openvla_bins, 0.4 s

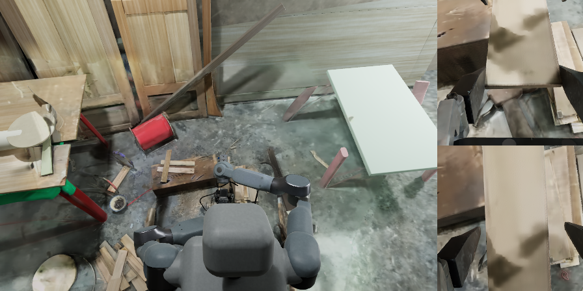R 38 180 1539, 5 20 98, 100 0 -6, 81. L 31 257 1515, 4 -38 92, 100 2 -4, 64. Camera 1604, -1 -53 -85

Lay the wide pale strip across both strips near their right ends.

167 132 124 149 123 125 159 106 123 135 129 130 129 58
